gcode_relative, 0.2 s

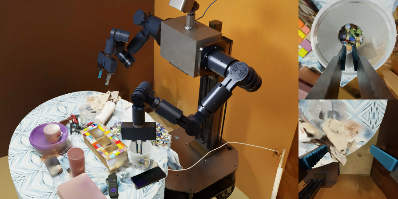R 307 -433 130, 28 -1 -96, -1 -100 1, 91. L 454 213 105, 0 0 -100, -83 56 0, 12. Camera 1127 1303 1279, -46 -69 -56, -83 56 0

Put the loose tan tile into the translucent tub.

T2 G91 G1 X1.6 Y1.6 Z-35.5 A0.0 B0.0 C0.1 S0.0
